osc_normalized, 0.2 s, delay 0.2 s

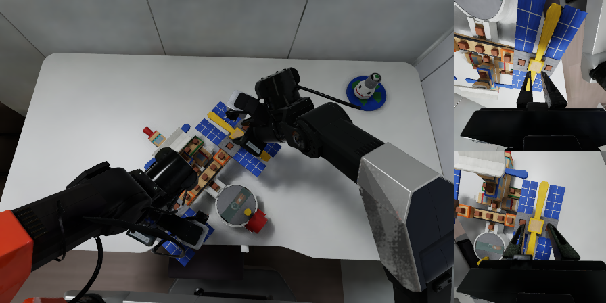R 418 10 126, 23 54 -81, 92 -39 1, 41. L 212 162 128, 0 0 -100, -93 37 0, 19. Camera 178 23 690, 32 2 -95, 8 -100 0

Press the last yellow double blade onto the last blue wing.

[-0.002, 0.001, -0.002, 0.004, 0.003, -0.004, 0.59, 0.000, 0.000, 0.000, 0.000, 0.000, 0.000, 0.60]
